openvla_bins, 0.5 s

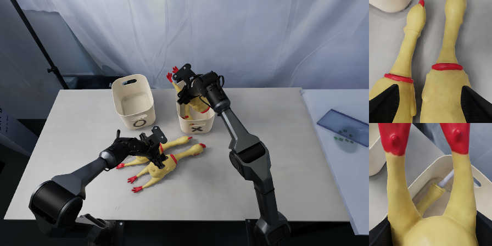R 18 -135 888, -25 -3 97, 71 -69 16, 78. L -98 120 890, 40 20 89, 54 73 -41, 63. Camera 929, -2 -54 -84

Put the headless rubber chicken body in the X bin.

136 121 134 128 128 138 96 146 128 136 118 133 142 160
